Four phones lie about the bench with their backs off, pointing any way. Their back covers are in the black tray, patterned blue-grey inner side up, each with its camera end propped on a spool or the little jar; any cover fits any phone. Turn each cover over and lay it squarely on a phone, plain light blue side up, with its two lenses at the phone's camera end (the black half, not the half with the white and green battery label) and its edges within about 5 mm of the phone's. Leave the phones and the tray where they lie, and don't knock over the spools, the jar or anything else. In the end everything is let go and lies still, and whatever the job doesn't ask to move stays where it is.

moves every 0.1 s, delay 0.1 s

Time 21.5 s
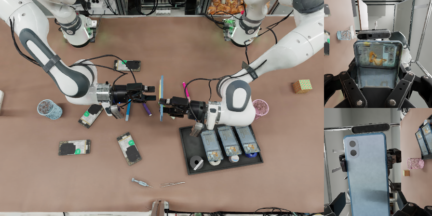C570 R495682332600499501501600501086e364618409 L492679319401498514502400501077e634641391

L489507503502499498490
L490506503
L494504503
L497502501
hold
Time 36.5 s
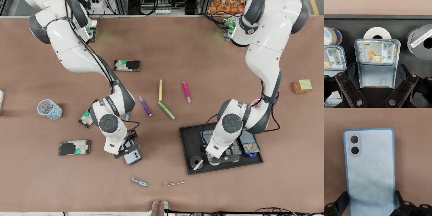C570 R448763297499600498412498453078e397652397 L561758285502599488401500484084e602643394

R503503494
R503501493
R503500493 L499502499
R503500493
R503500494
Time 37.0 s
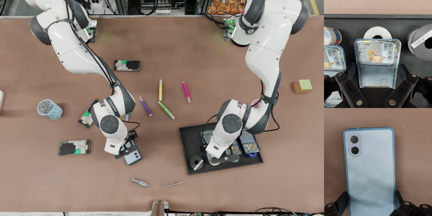C570 R448766297499600498412498453078e397654397 L562759285502599488401500484084e602643394

R503501494 L499502499
R503501494 L500503498
R503500494500500499514 L500504498
R504499494500500499508 L500504498
R504499494500500499508 L500504498
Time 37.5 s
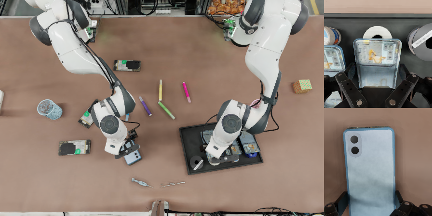C570 R448766297499600498412498453079e397654397 L561760286502599488401500484084e602643394

R503499494500500499505 L500503497
R502500496 L500500497500500500466
R502500498 L500498497500500500466
L500497497500500500467
L500497498500500500473
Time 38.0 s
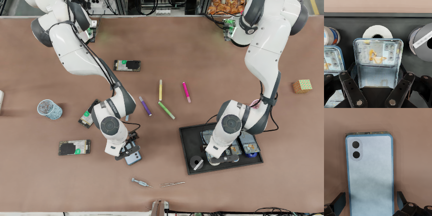C570 R449766295499600498412498453085e397656396 L561761286502599488401500484077e602644393

L499497498500500500473
R500499502 L499497498500500500473
R500499502 L499497498
R500499502 L500497498
R500499502 L500497498
R500499502 L500498498
R500499502
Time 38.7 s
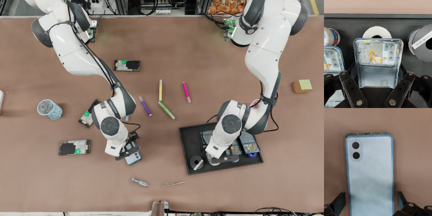C570 R449766295499600498412498453085e397657396 L561760285501599488401499484077e602644393

hold
hold
hold
hold
hold
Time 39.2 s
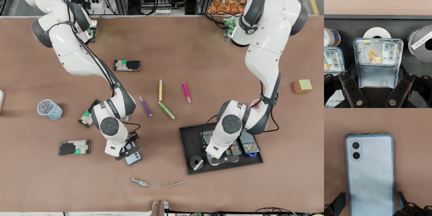C570 R449766295499600498412499453085e397657396 L561760285502599488401500484077e602644393

hold
hold
hold
hold
hold
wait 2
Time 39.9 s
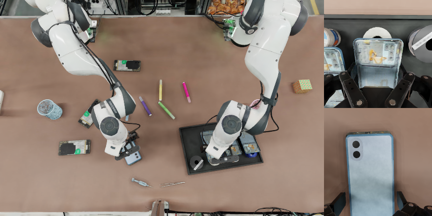C570 R449766295499600498412499453085e397656396 L561760285502599488401500484077e602644393

hold
hold
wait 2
R500488499 L500485501
R500476499 L500470501
R501459503500499500500 L499450503
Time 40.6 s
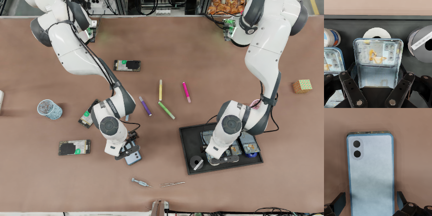C570 R449764295500600498412499453085e397655396 L561759284502599488401500484077e602643394

R502448508 L498435507
R504444517501494499500 L493432517501503502490
R505445523501491497500 L488436527501506505490
R505454528501489491500 L484448536501511510490
R504462530501489486500 L484460543502516514490
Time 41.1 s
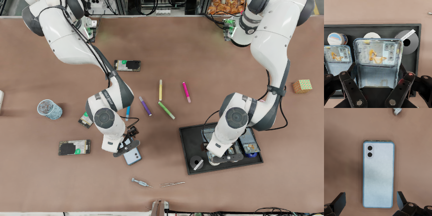C570 R452748296502600497414500449085e396645399 L558740284501599486401499486077e603636397

R503469528500489482500 L484467546501519517490
R502472527499490480500 L485470545500520518490
R504473527498490479500 L485471546498520518490
R506473528497491480500 L483471546496519518490
R507473528495491480500 L482472547495519518490
